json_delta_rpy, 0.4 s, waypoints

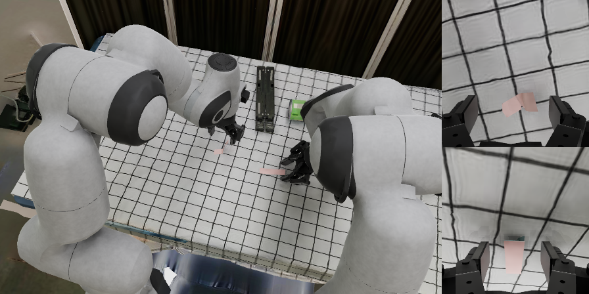R 445 -92 26, -7 57 -82, -98 -18 -5, 45. L 487 119 63, 0 0 -100, -22 -98 0, 62. Camera -124 -46 1087, 48 14 -86, 27 -96 0

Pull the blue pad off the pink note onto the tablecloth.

{"right": {"position": {"x": 0.3, "y": -15.6, "z": 64.6}, "rotation": {"roll": 0.3, "pitch": 0.5, "yaw": -0.4}}, "left": {"position": {"x": 1.1, "y": 0.4, "z": 65.5}, "rotation": {"roll": 0.5, "pitch": 0.2, "yaw": 0.0}}}
